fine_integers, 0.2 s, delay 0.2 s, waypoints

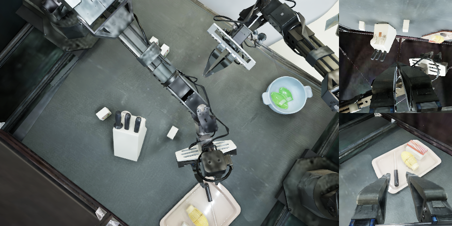R 168 169 111, 60 65 -46, 73 -68 0, 26. L -65 -8 146, 90 -14 -40, 6 98 -20, 0. Camera 159 27 763, -12 -8 -99, -58 81 0
16850,16882,11071,-21755,-9494,-13239,2624,-6487,-788,14645,-696,19926,-2401,0

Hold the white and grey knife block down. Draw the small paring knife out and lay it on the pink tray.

16636,17021,11568,-21539,-9570,-13345,2756,-6497,-766,14707,-679,20051,-2383,4995
